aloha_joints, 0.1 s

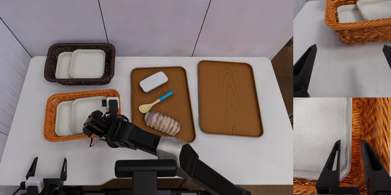R joints 68 140 -134 48 -31 55, 294 140 86, 65 25 -72, 11 -96 -24, 26. L joints -1 -1 0 4 2 3, 126 332 92, 99 1 -12, 0 -100 -6, 94. Camera -1 3 860, 44 -1 -90, -1 -100 1
[-0.013, -0.009, -0.005, 0.063, 0.033, 0.047, 1.00, 1.182, 2.447, -2.345, 0.840, -0.546, 0.964, 0.28]

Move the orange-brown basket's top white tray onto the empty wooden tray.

[-0.013, -0.009, -0.005, 0.063, 0.033, 0.047, 1.00, 1.183, 2.472, -2.359, 0.843, -0.545, 0.967, 0.00]
